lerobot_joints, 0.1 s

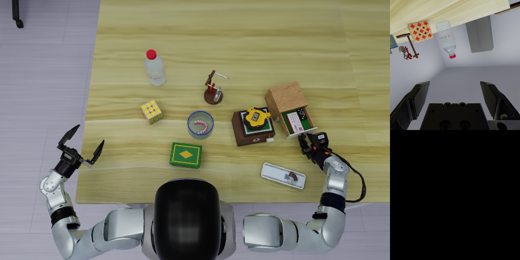R joints 5 -64 -6 19 46 17 39, 304 -344 55, 81 27 -52, -32 95 0, 25. L joints 18 49 17 16 -45 -27 -57, 254 313 125, 89 -46 0, 45 86 26, 79. Camera -32 7 975, 35 0 -94, 4 -100 2
{"right_j1.pos": 5.4, "right_j2.pos": -63.8, "right_j3.pos": -5.6, "right_j4.pos": 18.8, "right_j5.pos": 45.6, "right_j6.pos": 17.0, "right_j7.pos": 39.5, "right_grip.pos": 32, "left_j1.pos": 17.6, "left_j2.pos": 49.2, "left_j3.pos": 16.9, "left_j4.pos": 16.4, "left_j5.pos": -45.1, "left_j6.pos": -26.8, "left_j7.pos": -56.9, "left_grip.pos": 99}

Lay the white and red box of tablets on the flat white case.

{"right_j1.pos": 7.6, "right_j2.pos": -66.4, "right_j3.pos": -8.0, "right_j4.pos": 15.5, "right_j5.pos": 47.8, "right_j6.pos": 19.5, "right_j7.pos": 39.5, "right_grip.pos": 32, "left_j1.pos": 17.6, "left_j2.pos": 49.2, "left_j3.pos": 16.9, "left_j4.pos": 16.4, "left_j5.pos": -45.1, "left_j6.pos": -26.8, "left_j7.pos": -56.9, "left_grip.pos": 100}
